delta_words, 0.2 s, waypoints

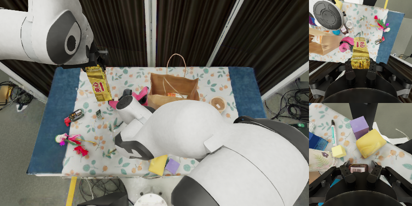R -12 858 147, 31 90 -29, -80 8 -60, 72. L -224 528 361, -4 100 5, -99 -3 -12, 49. Camera 883, -1 92 39, 100 1 0

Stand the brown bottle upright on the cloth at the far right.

R left 3 down 1 away 15 tipaway 0 open 1 L right 0 close 1
